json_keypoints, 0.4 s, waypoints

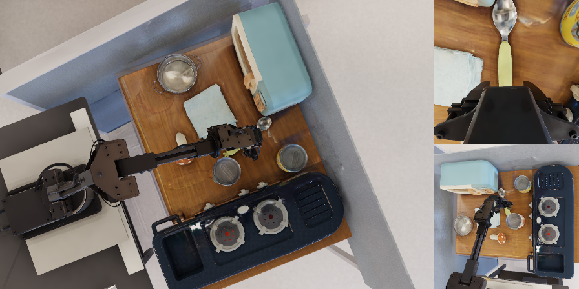R 412 -33 56, 0 0 -100, 32 -95 0, 41. Camera 329 -81 1008, 3 7 -100, 94 -35 1
{"arm": {"points": [412.1, -33.0, 176.5, 402.0, -4.1, 56.5, 421.7, -61.7, 56.4]}}

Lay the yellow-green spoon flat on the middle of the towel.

{"arm": {"points": [414.4, -27.9, 142.8, 405.6, 0.9, 22.8, 423.8, -56.3, 22.8]}}
